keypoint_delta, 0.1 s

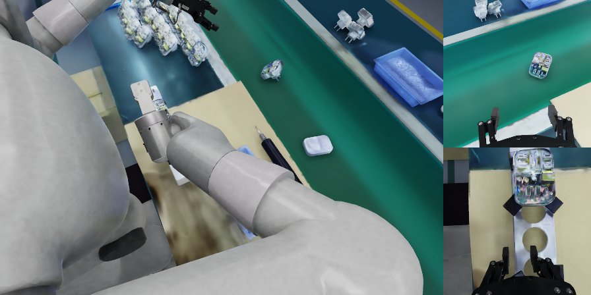R -168 625 348, -22 87 45, 89 -1 45, 30. L -25 508 721, 82 57 8, 8 3 -100, 71. Camera 701, 0 88 47, 100 0 0

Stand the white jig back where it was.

R498501501503500502495500498
